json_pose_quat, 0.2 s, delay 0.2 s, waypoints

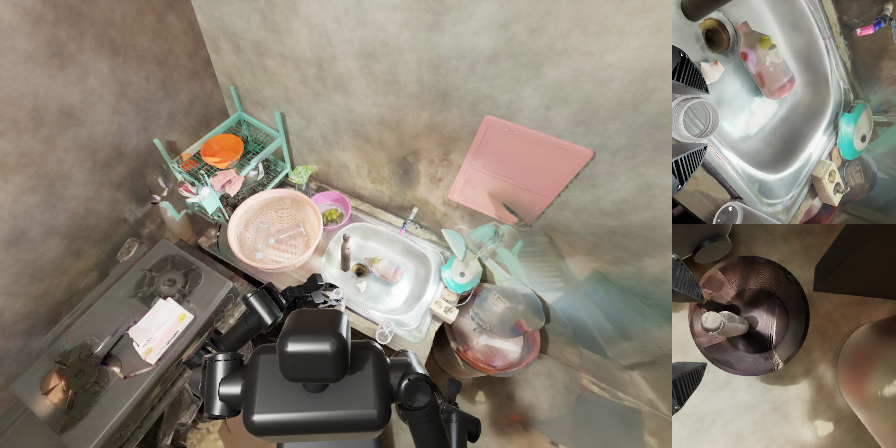R -20 -460 443, 17 -8 -98, -45 -89 0, 47. L 349 -59 805, 24 -77 -59, -95 -30 0, 39. Camera -119 -47 2046, 54 -1 -84, -3 -100 -1
{"right": {"position": [-0.020, -0.460, 0.443], "rotation": [0.021, 0.968, -0.232, 0.091], "gripper": 0.047}, "left": {"position": [0.349, -0.059, 0.805], "rotation": [0.267, 0.722, -0.526, 0.363], "gripper": 0.039}}

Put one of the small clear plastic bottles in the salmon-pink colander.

{"right": {"position": [-0.020, -0.459, 0.443], "rotation": [0.026, 0.968, -0.230, 0.092]}, "left": {"position": [0.349, -0.059, 0.818], "rotation": [0.267, 0.722, -0.525, 0.364], "gripper": 0.027}}
